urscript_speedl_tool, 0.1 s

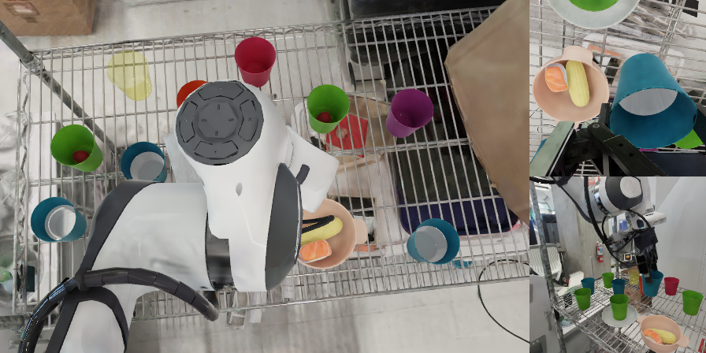R 21 677 186, 16 98 15, -31 -10 95, 75. Camera 855, 0 97 26, 100 0 0

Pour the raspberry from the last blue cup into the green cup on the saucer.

speedl(in_tool([0.142, 0.010, -0.029, 0.05, 0.03, 0.25]), a=5)
rq_move(156)
